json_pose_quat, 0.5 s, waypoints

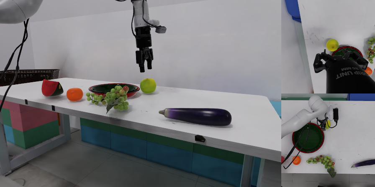R 659 83 116, 11 -1 -99, -88 -47 -9, 83. Camera 99 -639 203, 57 79 -22, 81 -59 0
{"arm": {"position": [0.659, 0.083, 0.116], "rotation": [0.023, -0.856, 0.514, -0.049], "gripper": 0.083}}

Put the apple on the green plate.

{"arm": {"position": [0.667, 0.078, 0.042], "rotation": [0.018, -0.866, 0.499, -0.040], "gripper": 0.084}}
